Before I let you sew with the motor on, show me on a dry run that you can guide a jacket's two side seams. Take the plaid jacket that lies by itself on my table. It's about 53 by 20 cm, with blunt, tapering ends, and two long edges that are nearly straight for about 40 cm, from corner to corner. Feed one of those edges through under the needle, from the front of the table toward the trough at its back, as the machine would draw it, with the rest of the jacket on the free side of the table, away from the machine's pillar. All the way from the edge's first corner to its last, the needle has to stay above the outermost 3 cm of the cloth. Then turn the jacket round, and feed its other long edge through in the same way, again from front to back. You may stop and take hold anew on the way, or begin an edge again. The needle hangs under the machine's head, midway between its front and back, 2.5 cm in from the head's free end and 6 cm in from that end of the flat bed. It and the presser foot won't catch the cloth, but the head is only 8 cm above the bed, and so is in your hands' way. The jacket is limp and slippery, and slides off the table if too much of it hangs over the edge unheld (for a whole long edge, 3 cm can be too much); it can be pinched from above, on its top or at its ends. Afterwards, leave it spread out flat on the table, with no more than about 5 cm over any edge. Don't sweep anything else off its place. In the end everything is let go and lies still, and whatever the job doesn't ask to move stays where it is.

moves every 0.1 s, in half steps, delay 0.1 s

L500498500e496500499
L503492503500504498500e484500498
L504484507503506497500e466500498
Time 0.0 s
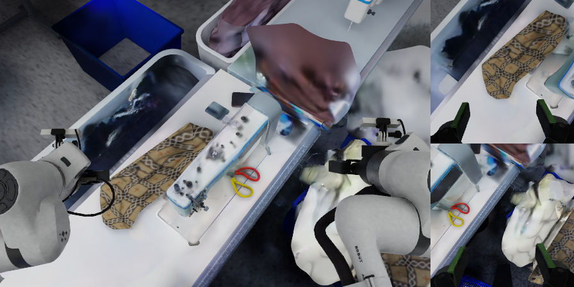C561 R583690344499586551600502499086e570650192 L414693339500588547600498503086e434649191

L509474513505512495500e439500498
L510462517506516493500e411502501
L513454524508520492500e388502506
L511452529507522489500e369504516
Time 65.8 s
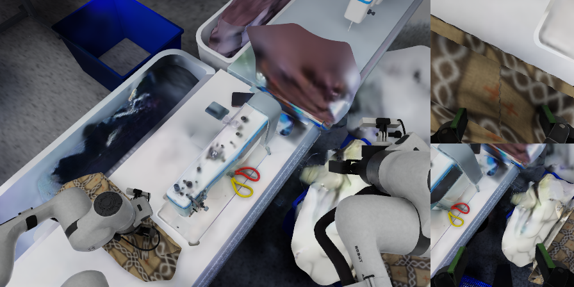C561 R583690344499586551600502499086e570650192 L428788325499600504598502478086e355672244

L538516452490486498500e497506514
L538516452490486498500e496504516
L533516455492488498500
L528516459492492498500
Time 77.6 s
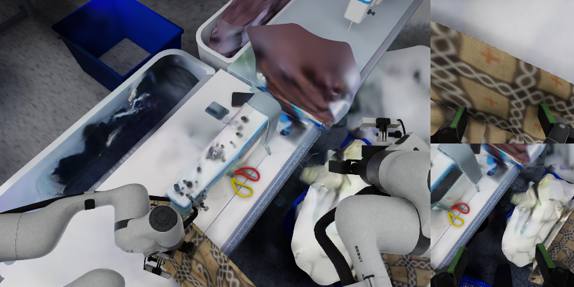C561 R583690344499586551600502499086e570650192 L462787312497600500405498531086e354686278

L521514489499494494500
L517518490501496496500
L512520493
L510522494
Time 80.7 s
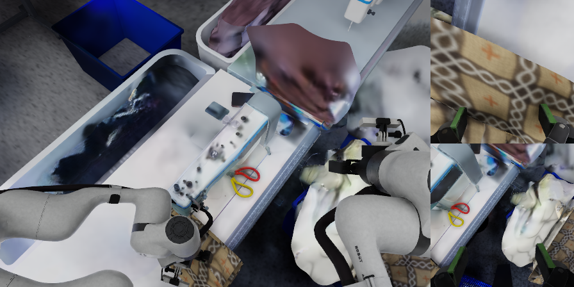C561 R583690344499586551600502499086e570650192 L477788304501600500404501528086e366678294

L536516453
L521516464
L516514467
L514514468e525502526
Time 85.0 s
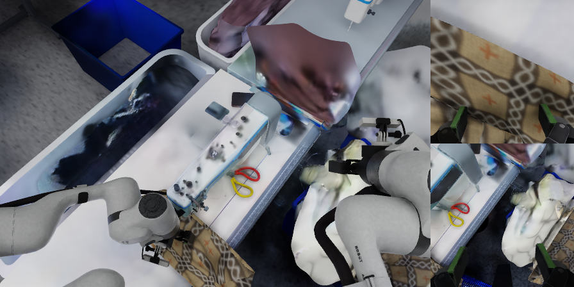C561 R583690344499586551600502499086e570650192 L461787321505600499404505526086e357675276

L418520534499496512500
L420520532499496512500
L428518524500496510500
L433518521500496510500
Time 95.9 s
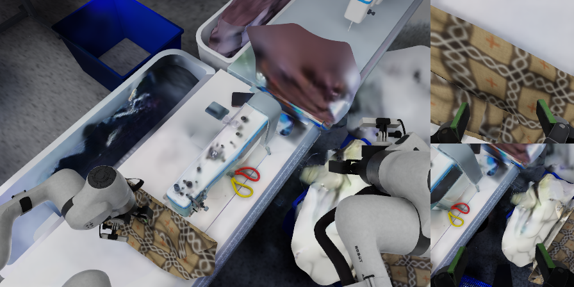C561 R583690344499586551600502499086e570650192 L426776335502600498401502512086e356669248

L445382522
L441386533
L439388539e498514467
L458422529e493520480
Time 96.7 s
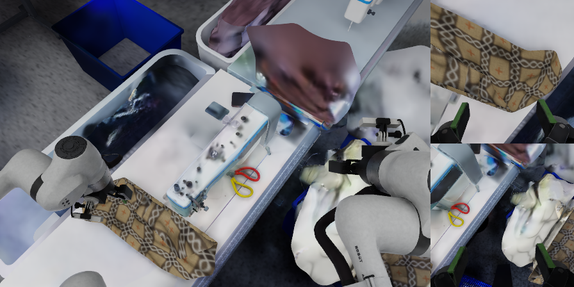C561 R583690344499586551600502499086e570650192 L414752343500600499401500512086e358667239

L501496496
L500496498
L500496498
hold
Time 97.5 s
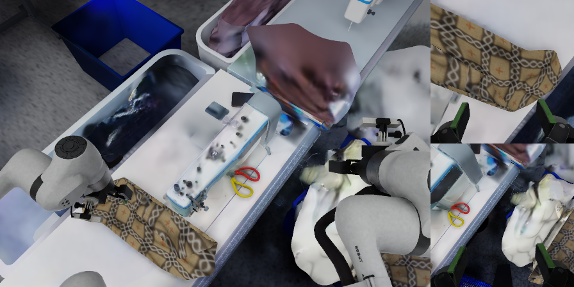C561 R583690344499586551600502499086e570650192 L414751342500600499401500513086e357667239

hold
hold
hold
hold
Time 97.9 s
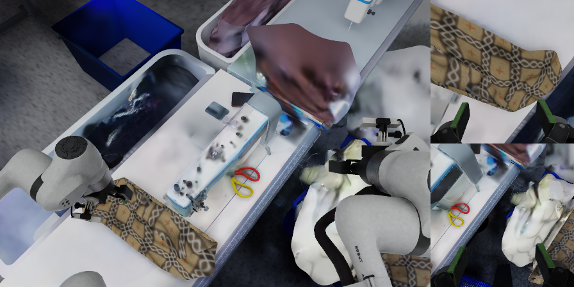C561 R583690344499586551600502499086e570650192 L415751342500600499401500513086e357667239

hold
hold
hold
hold
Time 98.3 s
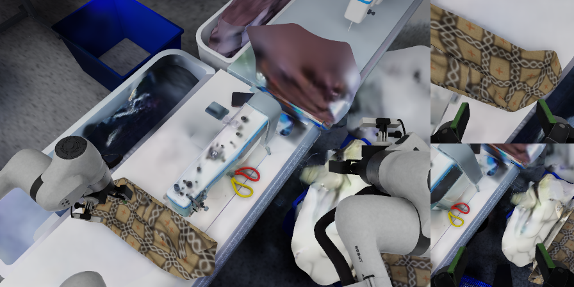C561 R583690344499586551600502499086e570650192 L414751342500600499401500513086e358667239

hold
hold
hold
hold
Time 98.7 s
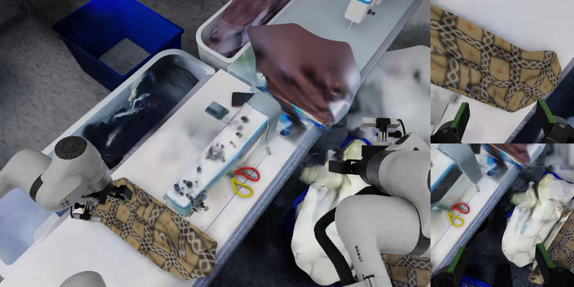C561 R583690344499586551600502499086e570650192 L414751342500600499401500513086e358667238

done
